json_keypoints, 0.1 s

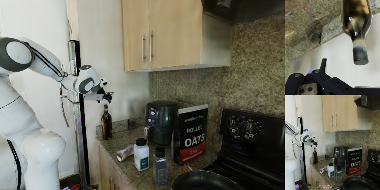R 422 357 333, 48 43 -76, -66 75 1, 89. Camera 25 -647 530, 61 78 -14, 79 -62 -2
{"arm": {"points": [364.5, 305.5, 424.1, 458.1, 316.2, 332.0, 386.4, 398.1, 333.0]}}

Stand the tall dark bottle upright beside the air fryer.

{"arm": {"points": [342.7, 315.6, 421.6, 438.3, 329.6, 332.0, 364.9, 409.9, 332.3]}}
